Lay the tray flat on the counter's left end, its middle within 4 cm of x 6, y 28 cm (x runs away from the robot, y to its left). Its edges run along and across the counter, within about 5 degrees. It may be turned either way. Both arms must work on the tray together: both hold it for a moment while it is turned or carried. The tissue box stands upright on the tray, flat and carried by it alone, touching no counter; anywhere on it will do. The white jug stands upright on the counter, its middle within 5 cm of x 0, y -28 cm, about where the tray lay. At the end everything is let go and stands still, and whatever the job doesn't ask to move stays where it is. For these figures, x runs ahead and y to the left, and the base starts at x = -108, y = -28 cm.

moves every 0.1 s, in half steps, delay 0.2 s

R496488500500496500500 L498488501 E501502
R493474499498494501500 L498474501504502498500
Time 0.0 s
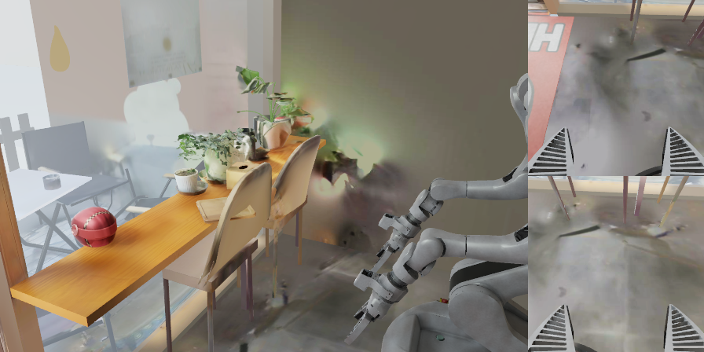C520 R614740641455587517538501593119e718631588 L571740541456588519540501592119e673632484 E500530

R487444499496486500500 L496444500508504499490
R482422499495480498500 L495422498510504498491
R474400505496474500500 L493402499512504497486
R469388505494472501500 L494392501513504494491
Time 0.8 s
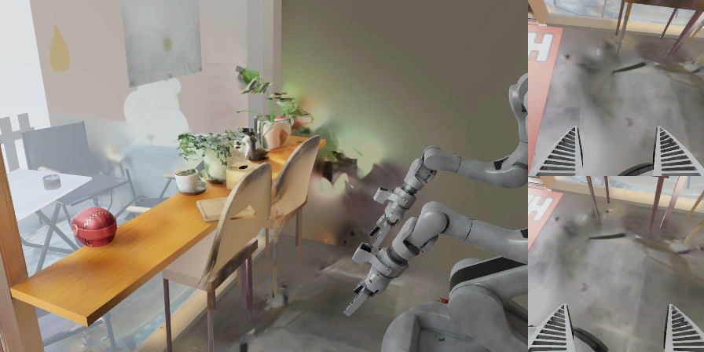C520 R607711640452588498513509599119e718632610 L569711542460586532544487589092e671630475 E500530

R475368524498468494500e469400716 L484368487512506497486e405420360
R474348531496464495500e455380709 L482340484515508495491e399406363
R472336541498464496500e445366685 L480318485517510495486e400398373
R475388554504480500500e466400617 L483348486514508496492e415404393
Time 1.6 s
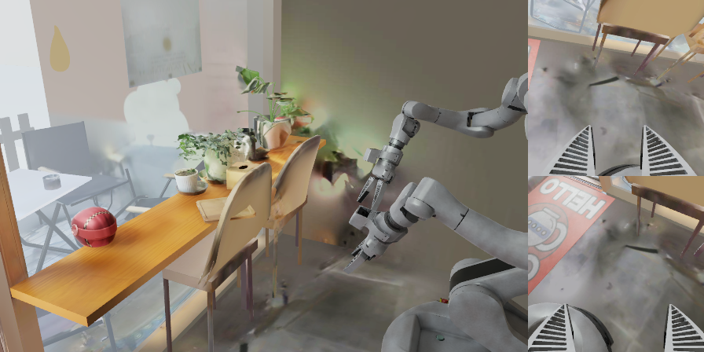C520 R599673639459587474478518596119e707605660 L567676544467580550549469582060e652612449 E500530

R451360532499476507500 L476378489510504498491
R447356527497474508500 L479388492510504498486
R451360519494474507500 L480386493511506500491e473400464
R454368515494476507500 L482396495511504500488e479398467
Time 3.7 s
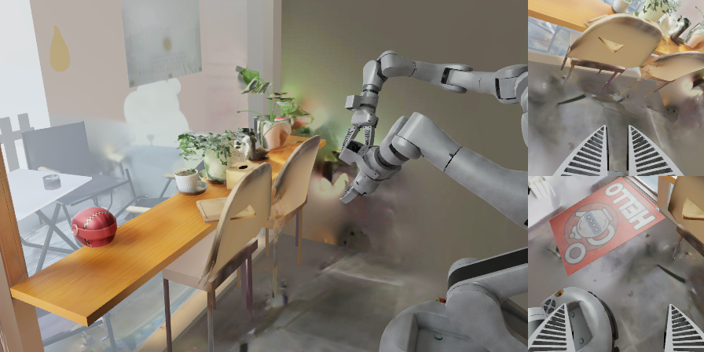C520 R585625644473584452443526578119e683568675 L560624545476570567553452569024e636573434 E500530

B521491501
B521491502
B521491502
B521491502
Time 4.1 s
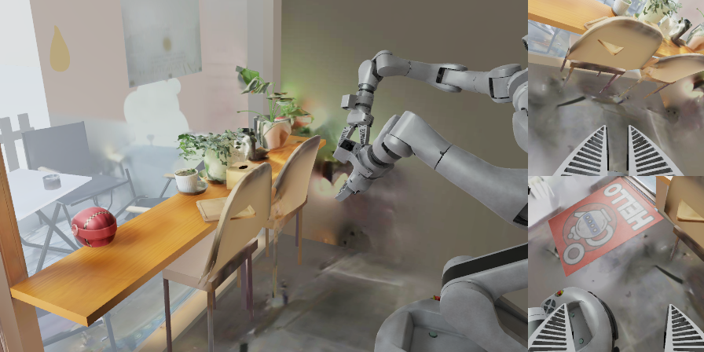C520 R582625647473584452443526578119e680568678 L556624548476570567553452569024e633573437 E500530

B521491502
B521491501
B521491502
B521491502
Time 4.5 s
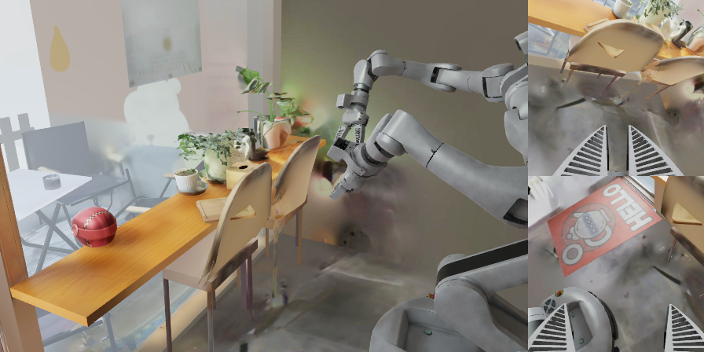C520 R577625650473584452442526578119e675568682 L552625551475570567553452570024e629573440 E500530

B521491502
B521491502
B521491501
B521491501
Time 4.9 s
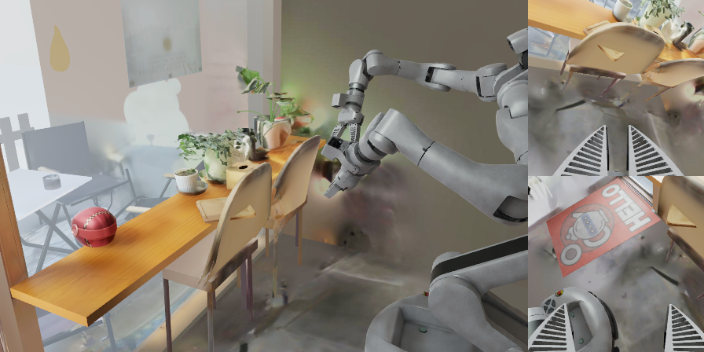C520 R573625653473584452442526577119e672568685 L549625554475570567553452570024e626573444 E500530

B521491501
B521491502
B521491502
B521491502
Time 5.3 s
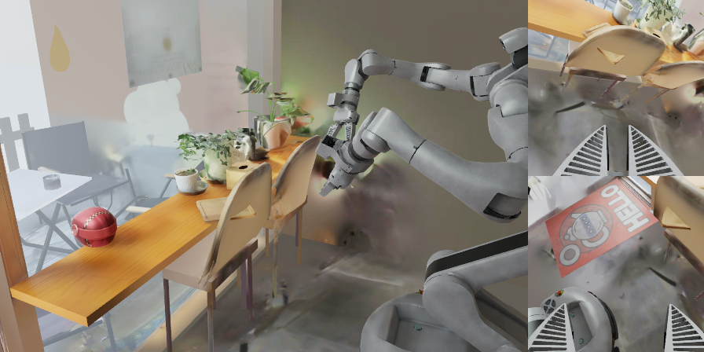C520 R570625656474584452442526577119e668568689 L545625557475570567553452570024e623573447 E500530

B521491502
B521491502
B521491502
B521491502
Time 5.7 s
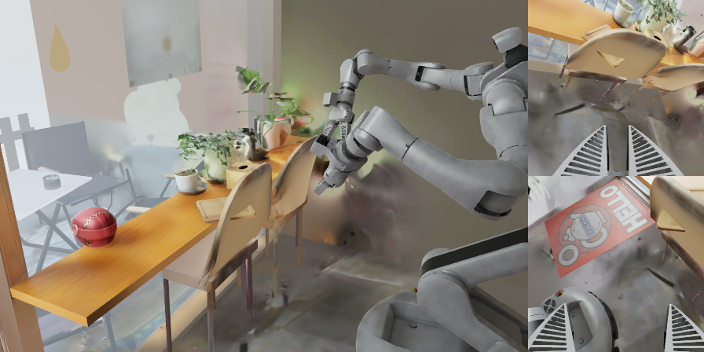C520 R566625659474584452442526577119e664568692 L542625560475570567552452570024e620573450 E500530

B521491502
B521491501
B521491501
B521491502
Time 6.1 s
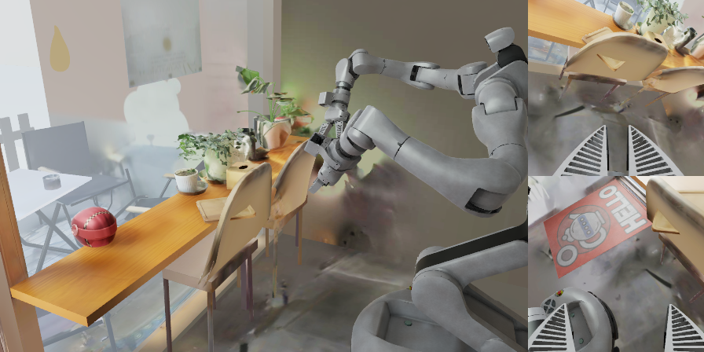C520 R562625662474584452441526577119e660568695 L538625563475570567552452570024e616573453 E500530

B521491502
B521491502
B521491502
B521491501
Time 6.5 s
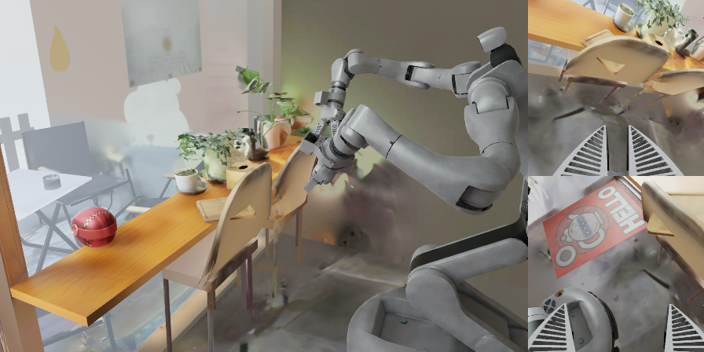C520 R558625665474584452441526577119e656568698 L535625565474570567552452570024e614573456 E500530

B521491501
B521491502
B521491502
B521491502
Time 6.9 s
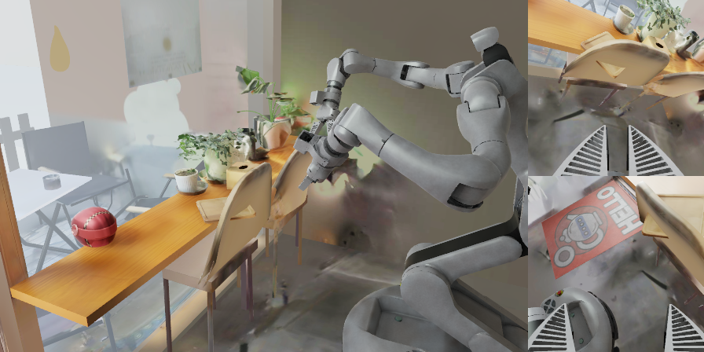C520 R555625668474584452441526577119e652568701 L531625568474570567552452571024e610573459 E500530

B521491502
B521491502
B521491502
B521491502
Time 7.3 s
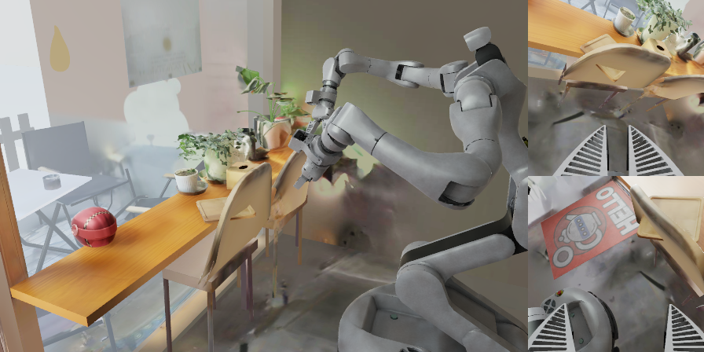C520 R550625671474584452441526576119e648568705 L527625571474570567552452571024e607573462 E500530

B521491501
B521491501
B521491501
B521491502
